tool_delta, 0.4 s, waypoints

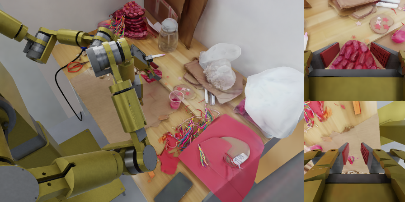R -87 726 492, -3 99 13, -97 0 -24, 29. L 27 815 778, 64 76 8, 14 -1 -99, 73. Camera 857, 0 81 59, 100 0 0

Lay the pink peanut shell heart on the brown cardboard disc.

R500500500500500500501 L518448526501500501494
